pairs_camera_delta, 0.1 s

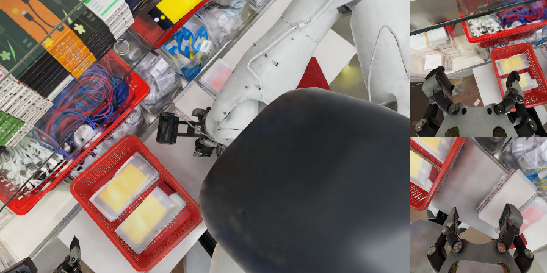R -16 -2 995, -33 14 93, 11 -98 18, 96. L -332 248 844, -42 -59 69, 86 -51 9, 120. Camera 1100, 0 -19 -98

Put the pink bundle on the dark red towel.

R: position x=+26 y=-37 z=+8 rotation rx=+0.1 ry=+1.7 rz=+9.3 grip=+1
